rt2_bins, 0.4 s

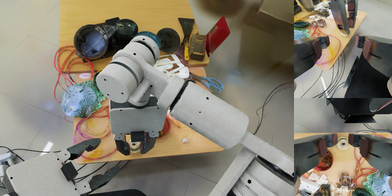R 386 -138 43, -24 0 -97, 5 100 -1, 41. L 365 -35 78, 39 -68 -62, -87 -50 0, 102. Base. Camera 234 -71 813, 42 -16 -90, -12 -99 12

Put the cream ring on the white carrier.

0 129 129 127 128 129 129 154 128 128 128 128 128 128 1 128 128 128
